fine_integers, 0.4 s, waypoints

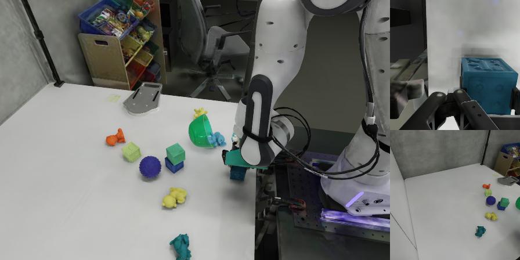R 326 -93 40, 1 -1 -100, 100 0 1, 48. Camera 393 504 813, 12 -71 -70, -99 -17 0
32641,-9328,4031,22118,22162,-40,4835

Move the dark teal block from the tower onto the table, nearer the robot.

33637,-9455,3194,22261,22134,76,8800
